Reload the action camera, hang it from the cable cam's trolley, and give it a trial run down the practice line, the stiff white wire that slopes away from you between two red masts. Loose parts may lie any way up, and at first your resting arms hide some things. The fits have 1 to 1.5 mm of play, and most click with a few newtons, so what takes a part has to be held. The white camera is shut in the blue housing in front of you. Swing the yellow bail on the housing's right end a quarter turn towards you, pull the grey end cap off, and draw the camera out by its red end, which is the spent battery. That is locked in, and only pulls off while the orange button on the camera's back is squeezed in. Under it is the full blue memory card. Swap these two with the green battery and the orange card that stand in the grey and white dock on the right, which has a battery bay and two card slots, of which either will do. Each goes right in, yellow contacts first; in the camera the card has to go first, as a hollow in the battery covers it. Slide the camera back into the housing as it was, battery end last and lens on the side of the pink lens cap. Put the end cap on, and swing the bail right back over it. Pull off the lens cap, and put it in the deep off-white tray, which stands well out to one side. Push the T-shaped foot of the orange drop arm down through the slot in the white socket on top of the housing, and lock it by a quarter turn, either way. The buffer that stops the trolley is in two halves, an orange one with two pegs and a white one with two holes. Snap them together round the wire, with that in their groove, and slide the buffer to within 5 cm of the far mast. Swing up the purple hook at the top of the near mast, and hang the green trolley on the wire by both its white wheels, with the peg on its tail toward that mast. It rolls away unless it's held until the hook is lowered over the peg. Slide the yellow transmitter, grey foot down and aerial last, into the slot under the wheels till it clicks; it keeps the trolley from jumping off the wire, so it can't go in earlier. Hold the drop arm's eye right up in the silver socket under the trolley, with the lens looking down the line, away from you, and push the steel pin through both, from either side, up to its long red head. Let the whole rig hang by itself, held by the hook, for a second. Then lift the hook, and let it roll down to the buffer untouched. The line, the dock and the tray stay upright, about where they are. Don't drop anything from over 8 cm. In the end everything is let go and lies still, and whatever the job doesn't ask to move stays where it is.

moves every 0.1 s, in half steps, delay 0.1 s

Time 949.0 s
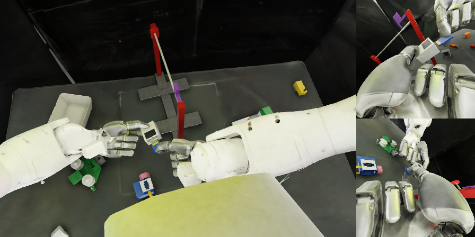C565 R485653298405528512472404504002e587571285 L478654313596473504527595488026e410585249

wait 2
R506502499496502501500e509504498
R521506498485510505500e532518493
R540510496471520510500e563538483
R558514496460530514500e587550470
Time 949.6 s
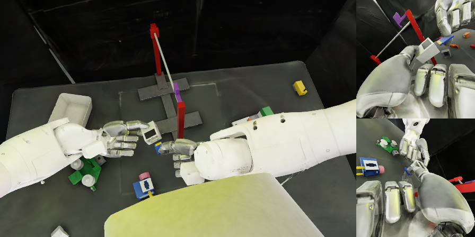C565 R488654297405527515475404513002e592573284 L478654313596473504527595488026e410585249

R573518496453536516500e598556456
R579518495453536516500e599554442
R581516493458536515500e593546432
R575514492464532515500e579536431
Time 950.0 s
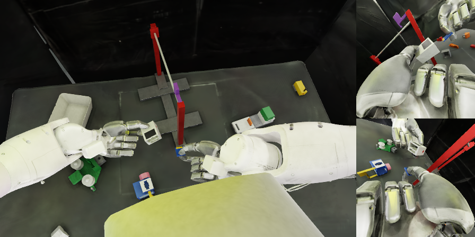C565 R503657296407523530494412548002e610584275 L478654313596473504527595488026e410585249

R561510493473526512500e558524441
R540506496484516507500e535512463
R516502500494506501500e514504485
hold
